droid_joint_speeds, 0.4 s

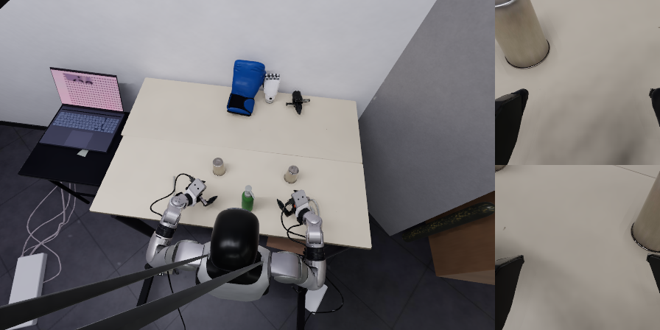R joints -4 -37 -14 -28 27 47 37, 296 -170 80, 73 53 -44, 58 -82 -4, 82. L joints -5 45 7 -28 -27 47 -37, 291 159 72, 64 -56 -52, -67 -74 -4, 82. Camera -96 -24 1053, 47 3 -88, 11 -99 2

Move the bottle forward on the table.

[0.23, 0.12, 0.04, -0.28, 0.05, -0.26, 0.15, 0.00, 0.00, 0.00, 0.00, 0.00, 0.00, 0.00, 0.00, 0.00]
